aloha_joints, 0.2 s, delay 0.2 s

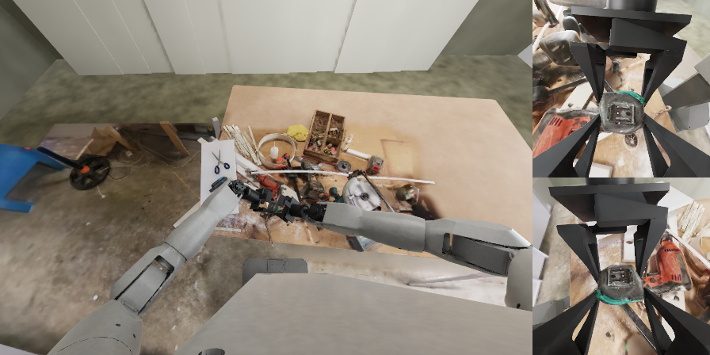R joints -35 -44 91 95 -40 -7 1, 400 8 136, 30 72 -62, 93 -38 1, 64. L joints 10 30 -40 -81 -8 -6 67, 410 42 135, -21 -74 -64, -96 28 0, 60. Torso joints -30. Base. Camera 163 58 949, 44 1 -90, 0 -100 -1
[0.177, 0.527, -0.705, -1.419, -0.139, -0.098, 1.176, 0.67, -0.611, -0.765, 1.596, 1.653, -0.691, -0.118, 0.013, 0.71, -0.030, 0.000, 0.000, 0.000]

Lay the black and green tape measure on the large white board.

[0.177, 0.527, -0.705, -1.420, -0.139, -0.096, 1.174, 0.43, -0.611, -0.766, 1.596, 1.653, -0.690, -0.117, 0.015, 0.56, -0.030, 0.000, 0.000, 0.000]
